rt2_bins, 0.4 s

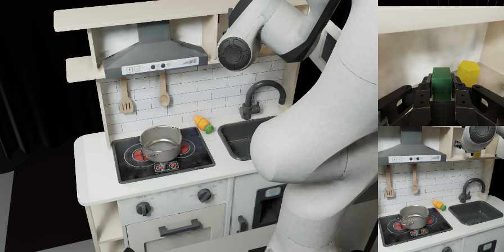R 529 -83 303, 83 -47 -28, -49 -87 0, 25. Camera -401 340 738, 78 -20 -60, -26 -97 -1

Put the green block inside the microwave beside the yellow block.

0 132 127 124 128 128 128 255
